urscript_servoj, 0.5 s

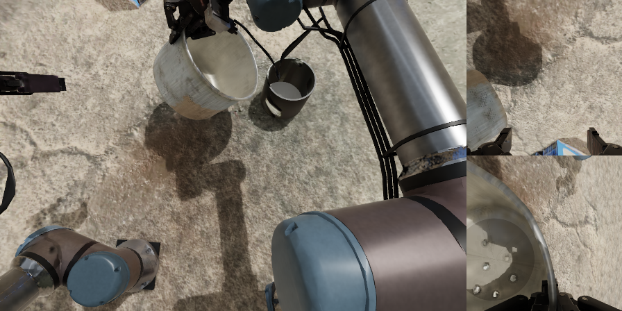R joints 104 -69 74 -97 -47 5, 556 160 349, -13 67 -73, -12 72 68, 4. L joints 73 -127 111 -103 -82 -16, 369 364 436, 51 -2 -86, -2 100 -3, 87. Camera 149 -18 830, 26 4 -96, 7 -100 -2
servoj([1.8150, -1.2058, 1.2926, -1.6928, -0.8158, 0.0916]) # right
rq_move(242) # right
servoj([1.2766, -2.2212, 1.9372, -1.7927, -1.4391, -0.2775]) # left
rq_move(2) # left

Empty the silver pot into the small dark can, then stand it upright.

servoj([1.7453, -1.2376, 1.3613, -1.6755, -0.6978, 0.0010]) # right
rq_move(254) # right
